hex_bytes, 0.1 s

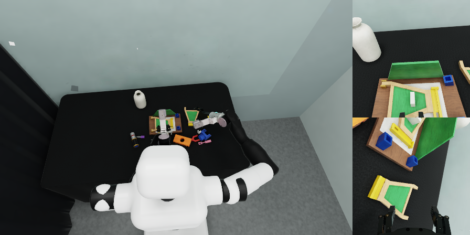R 131 1137 685, -58 63 52, -30 -75 59, 67. L -86 1160 614, -8 64 76, 100 0 10, 25. Camera 1238, 0 87 50, 100 0 0

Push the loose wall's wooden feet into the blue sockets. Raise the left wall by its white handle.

8327CC8108997F674B15E8018067FE7FA8007FCABC
